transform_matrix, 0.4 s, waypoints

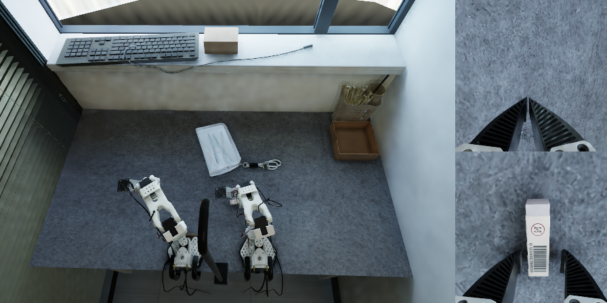R 153 -72 18, 3 -1 -100, 99 10 3, 29. L 167 223 79, 21 12 -97, 98 1 21, 0. Camera -154 -37 927, 48 2 -88, 1 -100 -2
right matrix: -0.101 0.995 0.028 0.153 0.995 0.101 -0.009 -0.072 -0.012 0.027 -1.000 0.018; gripper: 0.029
left matrix: -0.039 0.977 0.210 0.167 0.993 0.014 0.117 0.223 0.111 0.213 -0.971 0.079; gripper: 0.000

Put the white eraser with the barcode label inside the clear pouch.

right gripper: 0.000
left matrix: -0.039 0.977 0.211 0.170 0.993 0.014 0.118 0.225 0.112 0.214 -0.970 0.086
